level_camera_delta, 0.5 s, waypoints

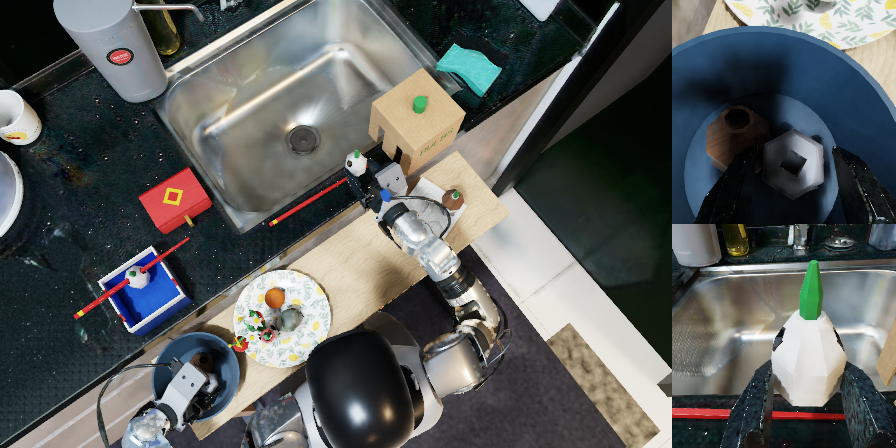R 41 986 429, -56 10 82, 83 1 56, 38. L -246 1127 41, 44 73 52, 78 -1 -63, 46. Camera 1070, 0 95 30, 100 0 0

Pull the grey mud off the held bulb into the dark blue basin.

R503507498499500498462 L500500500500500500501
